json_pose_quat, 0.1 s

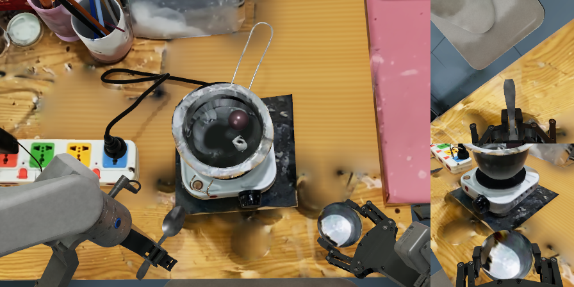R 258 -120 72, 56 73 -39, 79 -61 0, 61. L 224 149 72, -15 -22 -96, 57 77 -27, 9. Camera 169 -7 897, 25 8 -97, 1 -100 -8
{"right": {"position": [0.258, -0.120, 0.072], "rotation": [0.244, -0.748, -0.367, -0.495], "gripper": 0.061}, "left": {"position": [0.224, 0.149, 0.072], "rotation": [0.036, -0.310, -0.941, 0.131], "gripper": 0.009}}

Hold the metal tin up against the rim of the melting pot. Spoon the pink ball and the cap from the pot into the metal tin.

{"right": {"position": [0.262, -0.104, 0.083], "rotation": [0.241, -0.748, -0.360, -0.502], "gripper": 0.049}, "left": {"position": [0.228, 0.150, 0.090], "rotation": [0.032, -0.234, -0.957, 0.168], "gripper": 0.000}}
